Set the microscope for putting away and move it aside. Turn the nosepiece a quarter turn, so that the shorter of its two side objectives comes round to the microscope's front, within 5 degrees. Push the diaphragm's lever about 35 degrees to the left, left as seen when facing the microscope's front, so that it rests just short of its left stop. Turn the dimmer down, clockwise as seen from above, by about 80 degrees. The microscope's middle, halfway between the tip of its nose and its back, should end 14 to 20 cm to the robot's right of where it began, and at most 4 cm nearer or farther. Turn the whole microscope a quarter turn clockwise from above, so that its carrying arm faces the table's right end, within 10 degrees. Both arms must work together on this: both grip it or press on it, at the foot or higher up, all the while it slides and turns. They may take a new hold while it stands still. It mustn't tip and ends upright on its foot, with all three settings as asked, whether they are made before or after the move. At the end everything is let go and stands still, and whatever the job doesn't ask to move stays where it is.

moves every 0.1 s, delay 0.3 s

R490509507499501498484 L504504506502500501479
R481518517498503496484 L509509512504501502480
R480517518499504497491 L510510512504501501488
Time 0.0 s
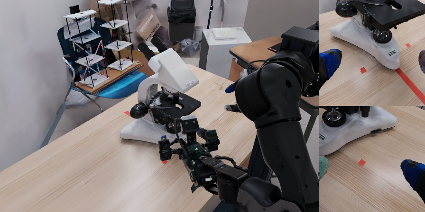C537 R560650455412544517515492599094e646609415 L516641401479528594597494523095e558607313

R480517519499504498483 L508509513505500502478
R478522519498504497484 L509510514506500503479
R480519519498504497491 L509510513505500501488
R479518519498504497483 L509510513505500501479
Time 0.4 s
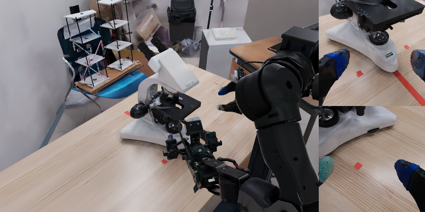C537 R554655459414548518517493598076e641614419 L518644404479523595597496522071e559610315

R478521520498504496483 L509510515505500502480
R480518518499504496490 L509510514504501502488
R480519518499504496483 L508509514504501502483
R478521519498504496484 L508509515505500502484
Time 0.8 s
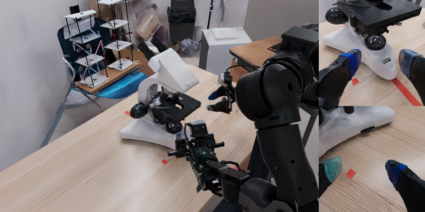C537 R545663465417552519520496598053e631621424 L521647408478516596597498523042e561614319

R480519518498504497491 L508509514504500501491
R480519519498504496482 L508510518504500500487
R481520518498504496483 L508510521504500501488
R481517517498504497491 L508509521504501501493
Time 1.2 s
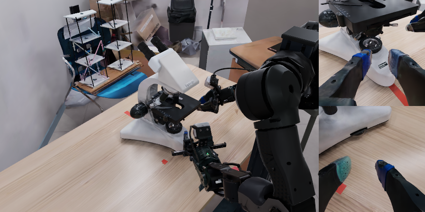C537 R537670471420556521524497597033e620625428 L524651413477510597597500523021e562618324

R490511511499503498500 L505505513503501500500
R491509510499502498484 L504505511502501500492
R491510510499502498484 L504505511502500500493
R490509509499502498495 L505505511
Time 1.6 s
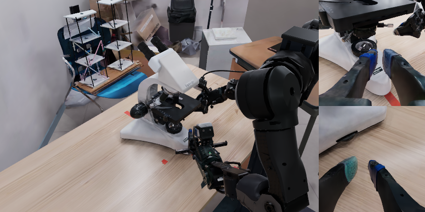C537 R530677477423560523527499596017e609627432 L526654420476505597597500524007e562622330

R492508507 L504504510502501500500
R495507506499502499500 L504503508
R496506506 L503503507
R495505506500502499500 L504503506501501500500
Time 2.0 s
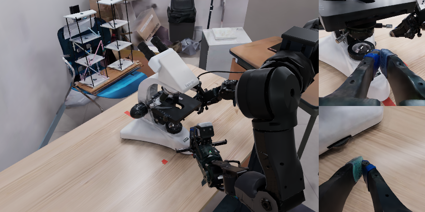C537 R526680480425562523529499596000e603626435 L527656423475503597597500525000e562624333

R495505506 L504503506
R495505506500502499500 L504504506
R498504505 L503502505
R499502503 L503501503
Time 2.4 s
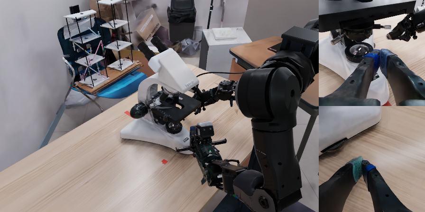C537 R524682481426563524530500595000e600626436 L527657425475501597597500525000e562625335

L503501502e495501499
L503501501e495501499
L503502501
L501502500
